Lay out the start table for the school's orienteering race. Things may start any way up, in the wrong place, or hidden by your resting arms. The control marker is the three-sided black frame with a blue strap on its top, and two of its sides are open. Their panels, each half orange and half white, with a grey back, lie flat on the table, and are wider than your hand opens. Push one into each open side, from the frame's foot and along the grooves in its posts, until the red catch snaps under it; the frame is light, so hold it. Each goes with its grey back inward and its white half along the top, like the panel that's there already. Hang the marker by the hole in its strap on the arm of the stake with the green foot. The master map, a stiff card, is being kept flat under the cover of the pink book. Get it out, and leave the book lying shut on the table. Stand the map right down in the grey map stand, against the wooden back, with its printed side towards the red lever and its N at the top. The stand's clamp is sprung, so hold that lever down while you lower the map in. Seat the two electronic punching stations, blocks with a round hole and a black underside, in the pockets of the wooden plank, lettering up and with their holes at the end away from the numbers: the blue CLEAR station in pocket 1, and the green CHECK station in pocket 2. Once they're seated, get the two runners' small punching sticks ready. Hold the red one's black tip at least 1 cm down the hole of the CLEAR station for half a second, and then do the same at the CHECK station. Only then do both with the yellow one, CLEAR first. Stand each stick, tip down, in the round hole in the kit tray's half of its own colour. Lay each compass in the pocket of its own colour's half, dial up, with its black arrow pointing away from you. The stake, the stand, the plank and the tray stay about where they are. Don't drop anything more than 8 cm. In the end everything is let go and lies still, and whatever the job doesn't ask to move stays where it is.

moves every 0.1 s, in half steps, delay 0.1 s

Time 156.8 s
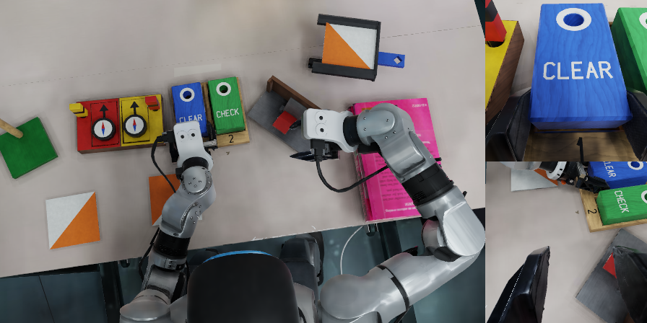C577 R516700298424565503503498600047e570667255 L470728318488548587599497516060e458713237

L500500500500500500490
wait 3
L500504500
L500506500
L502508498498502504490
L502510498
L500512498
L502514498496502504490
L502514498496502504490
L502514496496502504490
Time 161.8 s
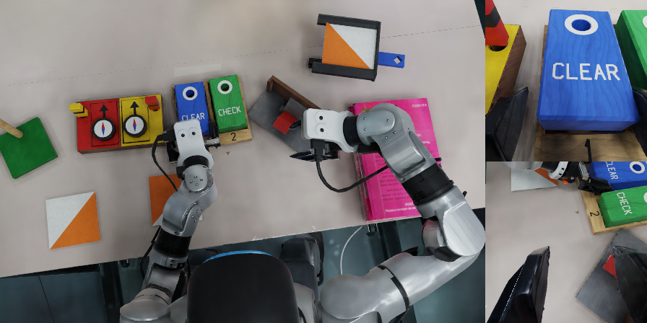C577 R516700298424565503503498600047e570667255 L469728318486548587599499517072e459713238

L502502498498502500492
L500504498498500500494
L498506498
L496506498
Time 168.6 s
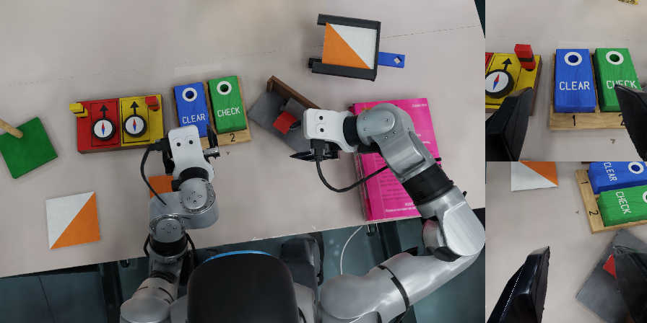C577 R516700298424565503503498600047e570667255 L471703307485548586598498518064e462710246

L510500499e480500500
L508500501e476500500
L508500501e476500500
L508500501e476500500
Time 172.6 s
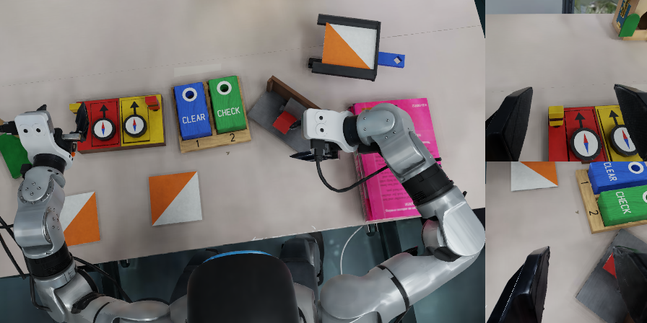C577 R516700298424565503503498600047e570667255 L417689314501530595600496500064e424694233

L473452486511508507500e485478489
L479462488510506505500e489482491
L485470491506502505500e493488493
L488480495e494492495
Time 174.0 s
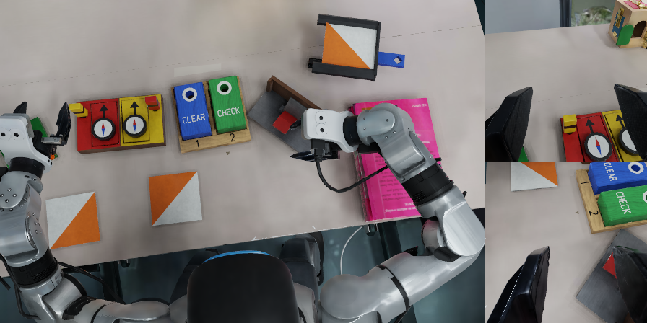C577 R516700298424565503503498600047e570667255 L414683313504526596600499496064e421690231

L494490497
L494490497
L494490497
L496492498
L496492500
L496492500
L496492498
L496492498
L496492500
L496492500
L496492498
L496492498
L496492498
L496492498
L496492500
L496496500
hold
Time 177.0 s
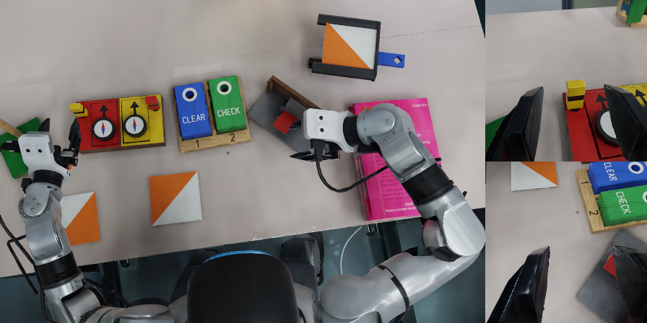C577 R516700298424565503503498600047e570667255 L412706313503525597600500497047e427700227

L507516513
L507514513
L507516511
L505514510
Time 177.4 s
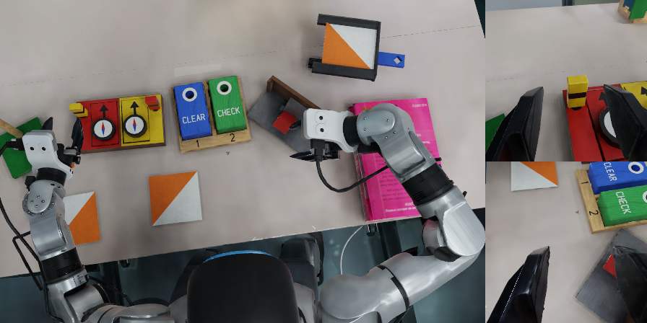C577 R516700298424565503503498600047e570667255 L413709315503525597600500497047e428701228

L505508506
L508504505
L508500503
L508500503
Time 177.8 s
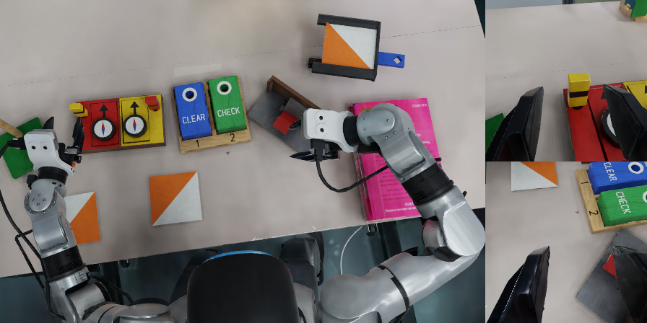C577 R516700298424565503503498600047e570667255 L413710315503525597600500497047e429701228

L508500503
L508500503
L508500503
L508500503
L508500503
L506498503
L504496502
L504498502
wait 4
L501510512502498500500
L502520522
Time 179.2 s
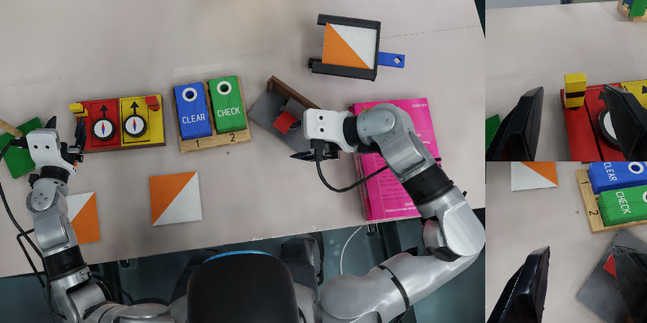C577 R516700298424565503503498600047e570667255 L414710316504524597600500496047e429702230

L498524520500496498500
L497528516
L499524514
L499522516
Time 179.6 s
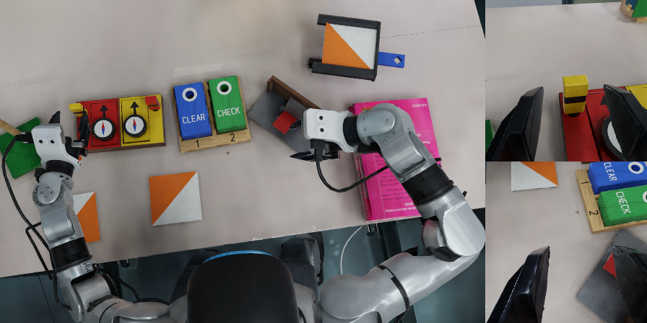C577 R516700298424565503503498600047e570667255 L414713320502524597600499498047e431702233

L499518512
L499514508
L501514508
L503514510
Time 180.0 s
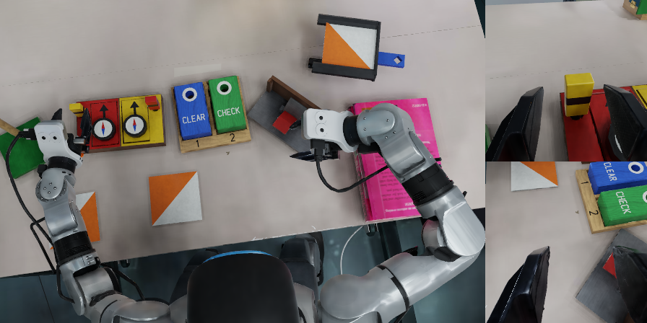C577 R516700298424565503503498600047e570667255 L413716322502524597600499498047e432702235

L503516512
L501512508
L500508502
L502504500
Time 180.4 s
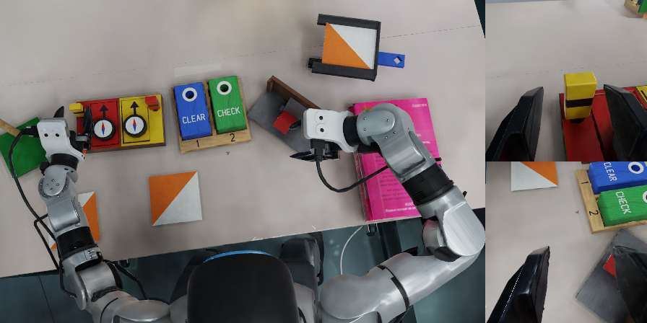C577 R516700298424565503503498600047e570667255 L413717323502524597600499498047e432702237

hold
hold
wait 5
L500500500500500500463
L500500500500500500463
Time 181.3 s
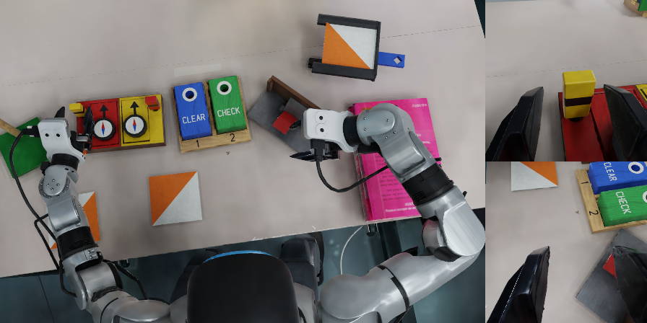C577 R516700298424565503503498600047e570667255 L414718323502524597600499498034e432702237

L500500500500500500476
L500500500500500500487
L500500500500500500487
L500500500500500500487
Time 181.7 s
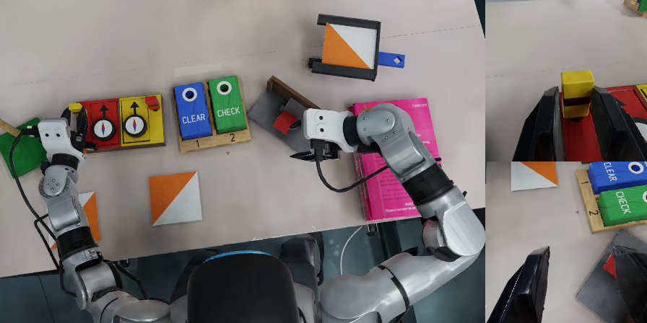C577 R516700298424565503503498600047e570667255 L414718323502524597600499498023e432702237

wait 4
L500472500
L498444500
L505432490501512512490
L508436481500524524490
L517460471499536538490
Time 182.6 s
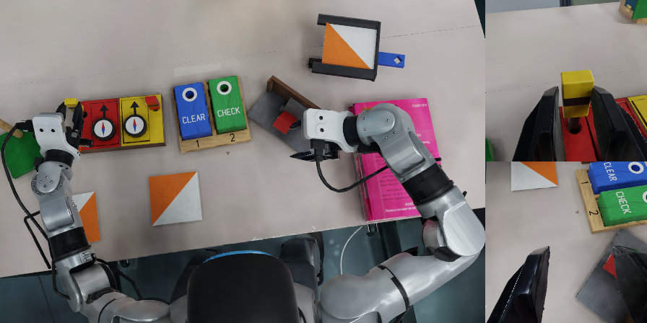C577 R516700298424565503503498600047e570667255 L414708322507525597599506492023e429699235

L521478470498544546490
L523492468498548552490
L519496468500550552490
L515502463498548552490
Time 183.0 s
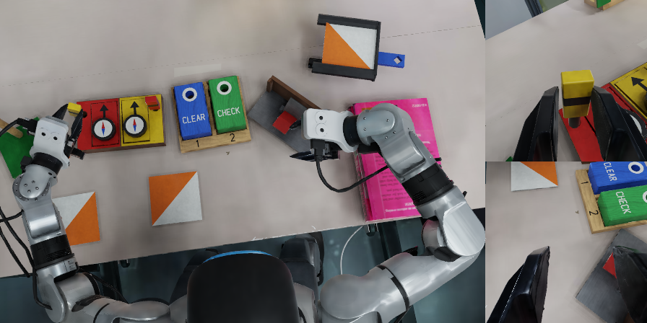C577 R516700298424565503503498600047e570667255 L419705317527531591587533463023e424694232

L515504463498548552490
L515502463497548554490
L513504465499548554490
L513504465499548554490
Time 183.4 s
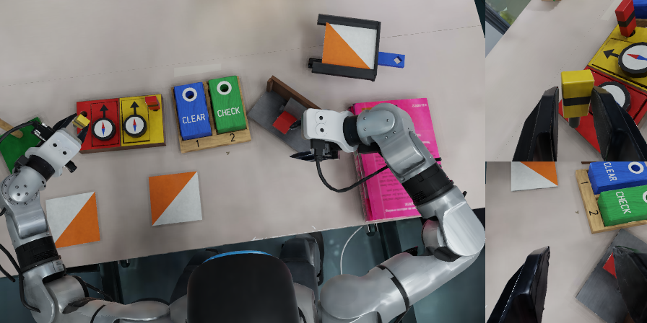C577 R516700298424565503503498600047e570667255 L423706311542543580558555440023e422690232

L511506465500548552490
L511510463498548552490
L509510463498548552490
L509514463497546554490
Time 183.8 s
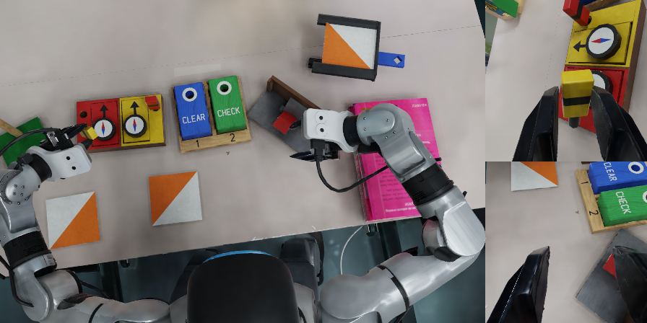C577 R516700298424565503503498600047e570667255 L427707305549558565517567428023e420686235

L509516463500546552490
L509516463498548552490
L511514465500548552490
L509518465498546552490
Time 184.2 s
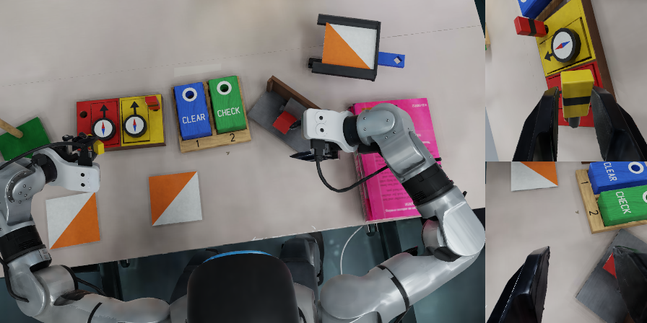C577 R516700298424565503503498600047e570667255 L429710299546574550474565429023e420683236

L511520465498548552490
L511518467500548552490
L509520467500548552490
L509524467500548552490
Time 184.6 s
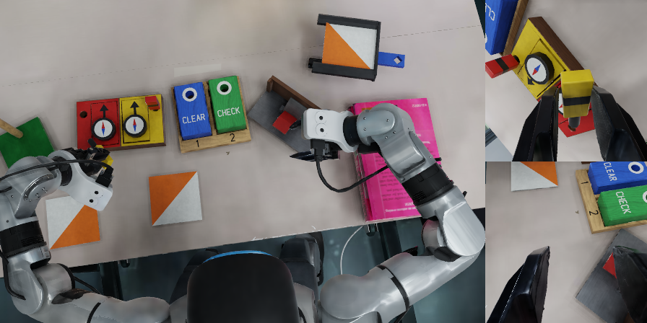C577 R516700298424565503503498600047e570667255 L433715292532588535431547445023e420681237

L509526467498548552490
L509524469500546552490
L509526469500544550490
L506524472500540546490e497492494
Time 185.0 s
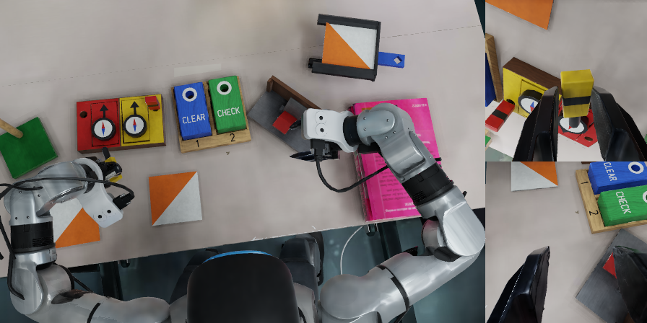C577 R516700298424565503503498600047e570667255 L435719287516595528409525466023e419681236

L506524474498538542490e496490496
L504532478499530534490
L505536484500524528490
L499542494501512516490
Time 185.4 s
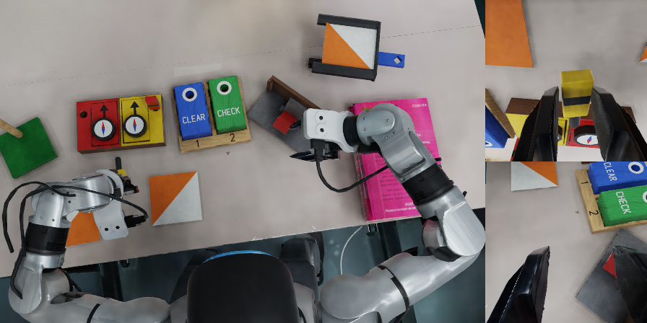C577 R516700298424565503503498600047e570667255 L437724283500597526401503488023e419682236

L496542500501504506490
L492528501
L490508505
L494498503
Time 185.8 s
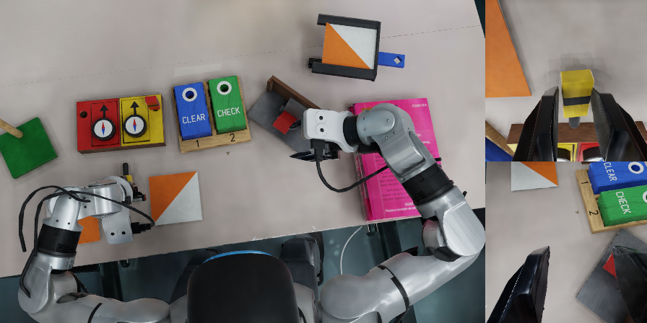C577 R516700298424565503503498600047e570667255 L437730282497597526400500491023e420685236

L496500502
L496500502
L496498502
L498498502
L498498502
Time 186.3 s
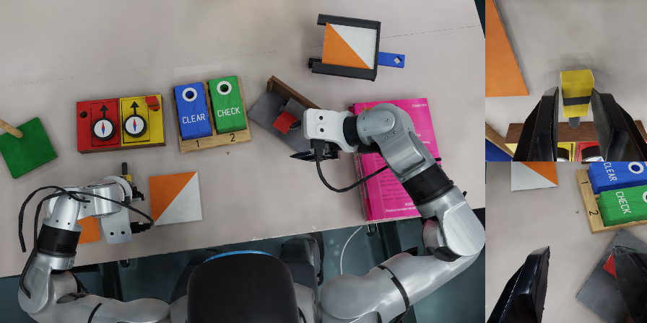C577 R516700298424565503503498600047e570667255 L437730283497597526400500491023e420685235

L496498502
hold
L498498502
L498498502
L498498502
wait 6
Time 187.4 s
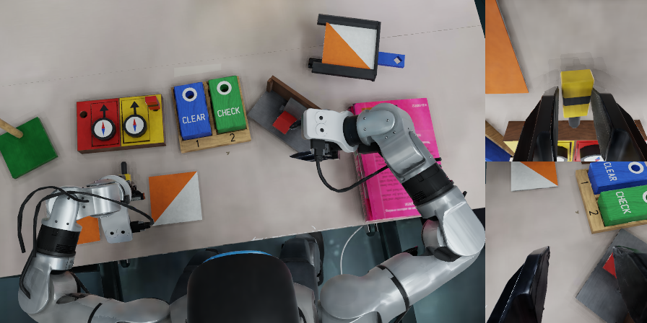C577 R516700298424565503503498600047e570667255 L437730283498596526401501490023e420685235

hold
L498502500500500502490
L500502500500502504490
L498504500499502506490
L498506500499502506490
L500506500499500506490
L500506500499500506490
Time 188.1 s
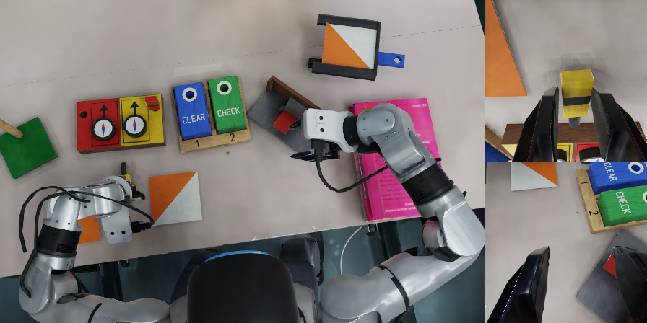C577 R516700298424565503503498600047e570667255 L437730283496597526401499489023e421686236

L500510500499500506490
L500512502
L500514502
L498516500
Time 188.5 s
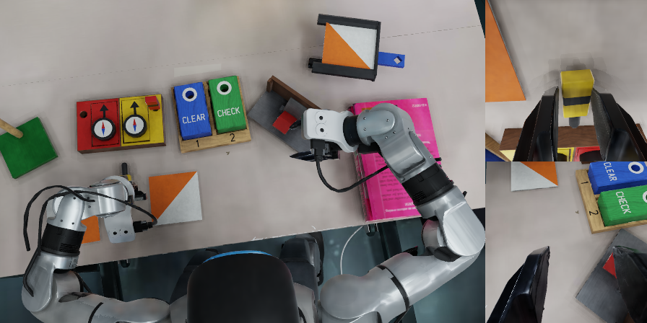C577 R516700298424565503503498600047e570667255 L437732283494596526401497489023e421687236

L498514498
L496512498
L500500500500500500490
hold
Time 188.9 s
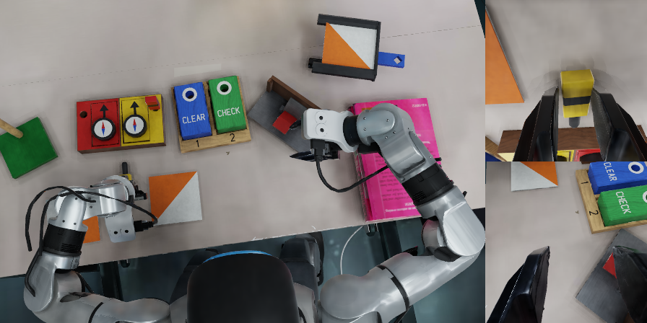C577 R516700298424565503503498600047e570667255 L437733283494596527401497489023e421687236

hold
hold
hold
hold
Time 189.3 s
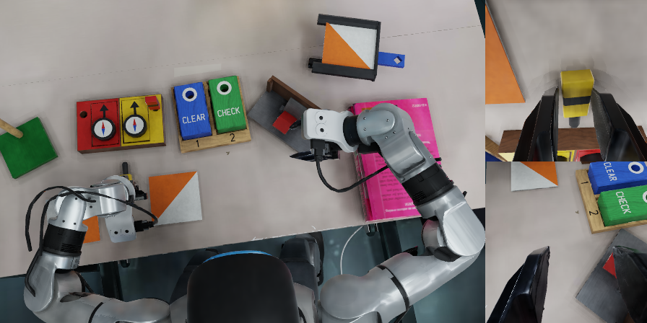C577 R516700298424565503503498600047e570667255 L437733283494596526401497489023e421687236

L500502500500500500524
L500500500500500500524
L500502500500500500518
hold
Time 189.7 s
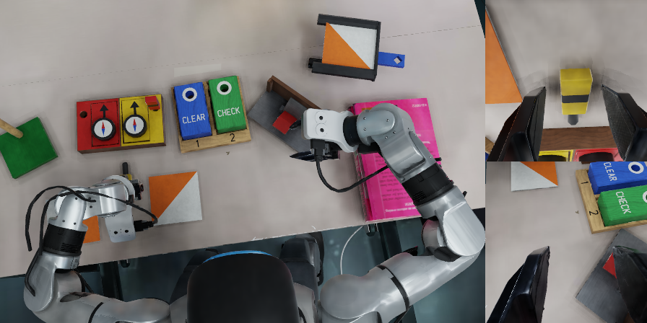C577 R516700298424565503503498600047e570667255 L437732283494596527401497488045e421687236

hold
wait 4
L503474494
L503446490
L535428493502500482500
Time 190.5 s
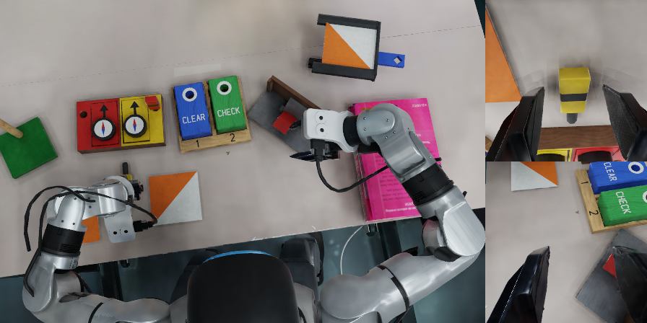C577 R516700298424565503503498600047e570667255 L436729283493596526401496488046e421685236

L568430500501498462500
L600436505501494442500e494470505
L611438512502490432500e497482506
L615436512502488426500
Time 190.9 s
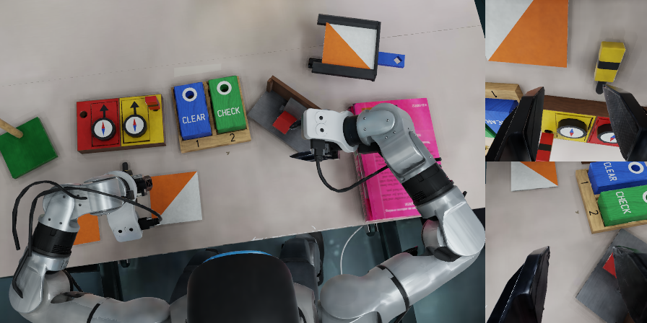C577 R516700298424565503503498600047e570667255 L450717283518594528404523485046e419681236

L615430516503488424500
L607416521503486424500
L596410522503486424500
L586402527503484424500
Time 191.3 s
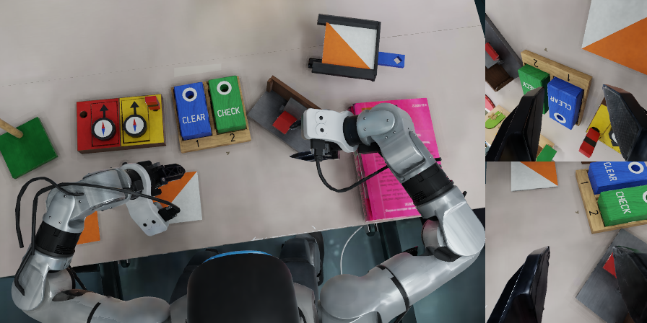C577 R516700298424565503503498600047e570667255 L468706286555578531425562478046e420682238

L576396529503482424500
L564394532500480426500
L553392533498478426500
L537396535496476427500
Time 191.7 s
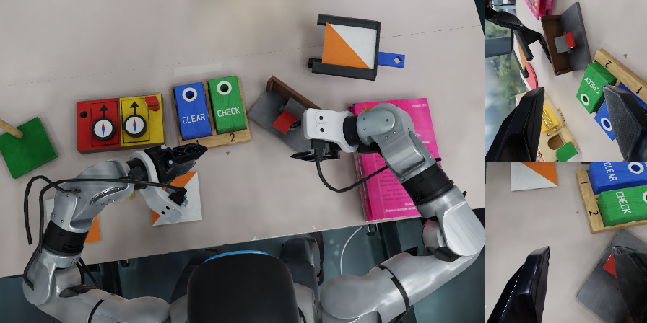C577 R516700298424565503503498600047e570667255 L481689292579548539461587471046e422686240

L525394538496474427500
L511400541496472429500
L500406542494470431500
L486418547492468433500
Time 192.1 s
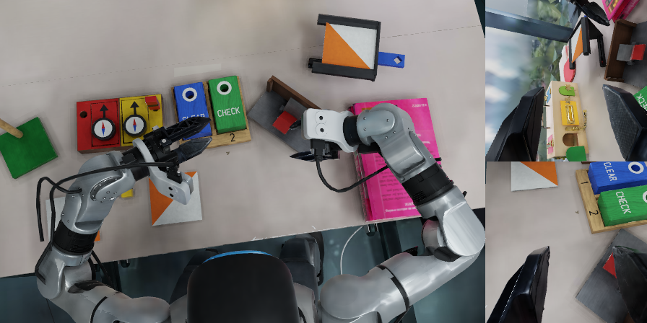C577 R516700298424565503503498600047e570667255 L484672299584514552506593465046e425691241

L476426548490466433500
L464440549488464435500
L456450550485464437500
L446470550481462438500
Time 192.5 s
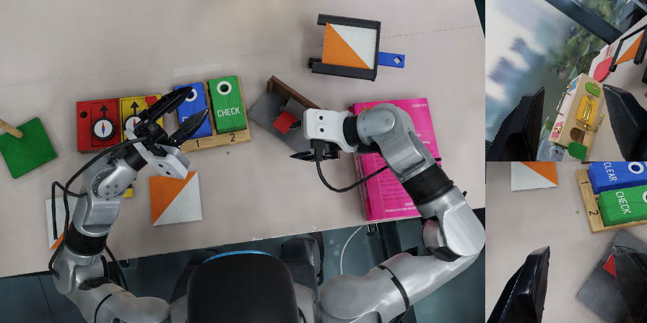C577 R516700298424565503503498600047e570667255 L479662308572488569549579463046e430696243

L442484549479460440500
L436506545477458444500
L434520542475458446500
L435544537470458449500
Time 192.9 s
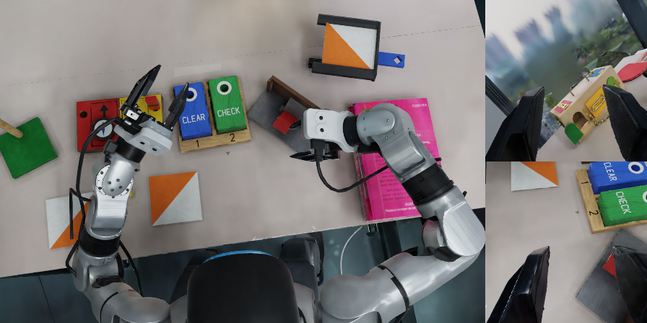C577 R516700298424565503503498600047e570667255 L468663316545478586581551470046e435701243

L437560533468458453500
L442584523462458457500
L446598517459458460500
L455608504459462466500
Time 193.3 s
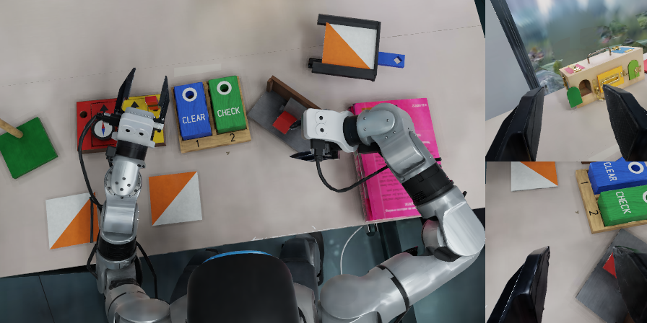C577 R516700298424565503503498600047e570667255 L457677321516491598597520486046e442707241

L464612497458466472500
L479606490462474479500
L487596487467478485500
L495584488473484490500
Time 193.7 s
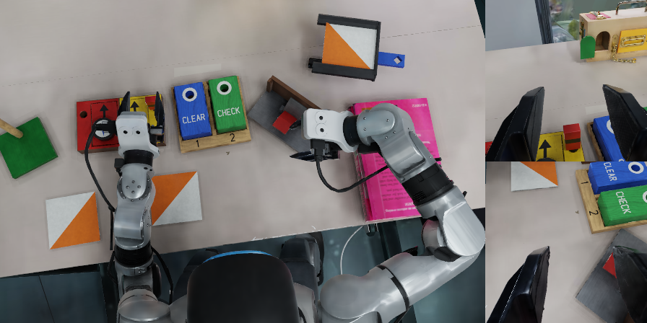C577 R516700298424565503503498600047e570667255 L452697320497515599600503502046e449711237

L499574490477488492500
L505556506486494497500
L508542519
L509520517
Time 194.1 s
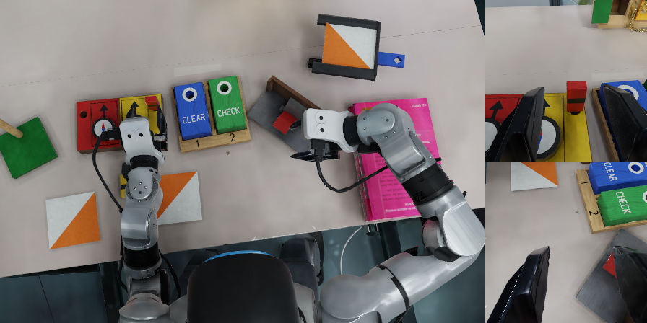C577 R516700298424565503503498600047e570667255 L450710320492528596600500509046e452713235

L511502509
L516490505506504501500
L516490503
L514490503
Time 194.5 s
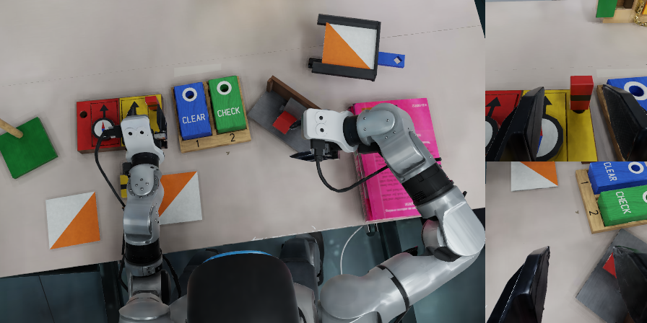C577 R516700298424565503503498600047e570667255 L449711321491527596600500510046e452713235

L514490501
L514490501
L514490501
L514490501
L514490501
L514490501
L514490501
L512490501
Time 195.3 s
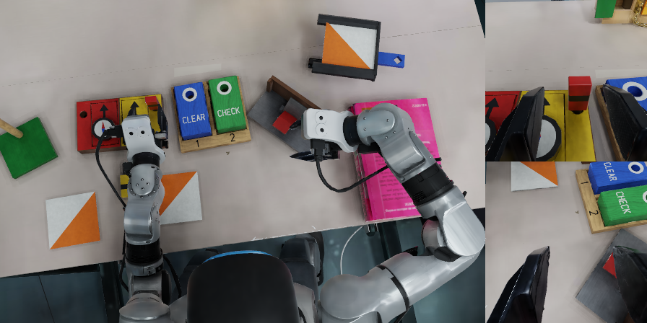C577 R516700298424565503503498600047e570667255 L450711321492527596600500509046e452713235

L508492501
L504496500
L502496500
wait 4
L501512512
L500524522
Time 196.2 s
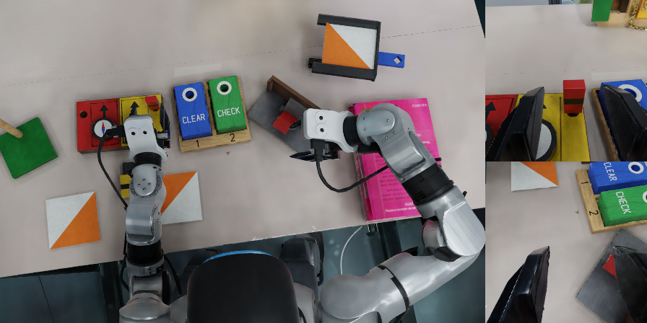C577 R516700298424565503503498600047e570667255 L451710321492525596600500508046e453713236

L498526524
L498522522
L498518518
L500516518
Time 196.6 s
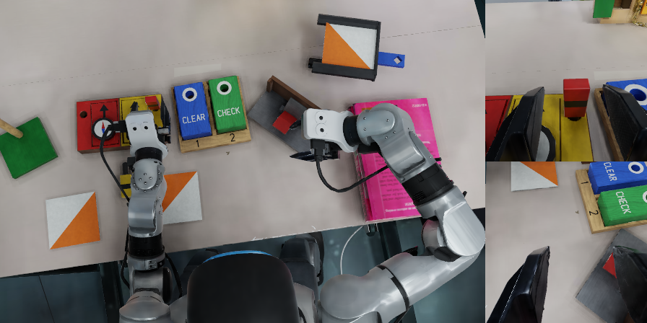C577 R516700298424565503503498600047e570667255 L451714325492526596600500508046e453713237

L501514516
L501510512
L501510510
L501510512
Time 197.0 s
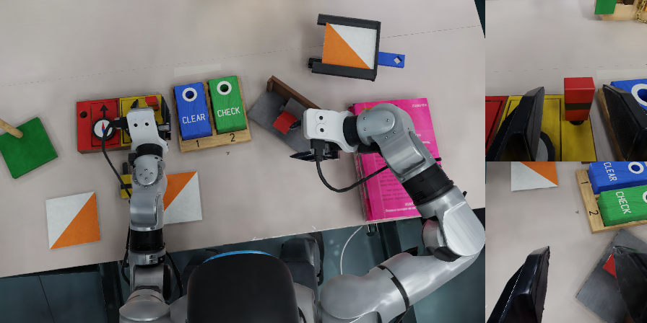C577 R516700298424565503503498600047e570667255 L450717327492526596600500508046e453712238

L501510514
L501508510
L501502506
hold
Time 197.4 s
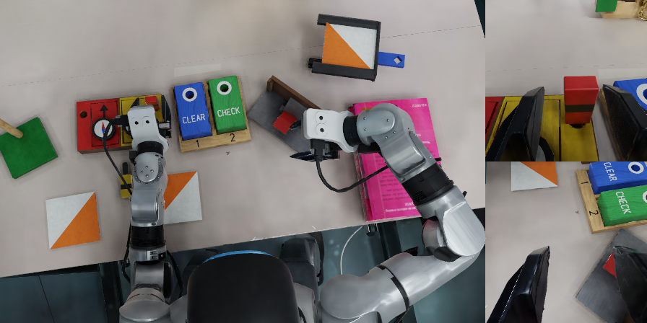C577 R516700298424565503503498600047e570667255 L450719328492526596600500508046e453712239

L504498502
L502498502
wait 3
L502498502500500500464
L502498502500500500464
